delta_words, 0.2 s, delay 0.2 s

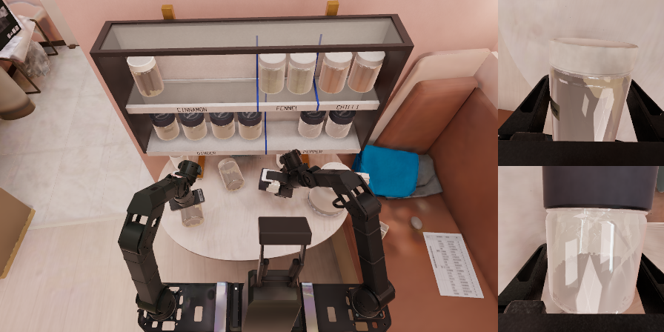R 92 968 583, -34 83 43, 20 -39 90, 85. L -235 937 475, -6 96 26, 95 -2 30, 79. Camera 1320, -2 82 57, 100 3 0

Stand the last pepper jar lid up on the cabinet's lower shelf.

R left 8 up 5 near 47 tipnear 7 cw 14 tipleft 4 close 41 L right 0 close 40
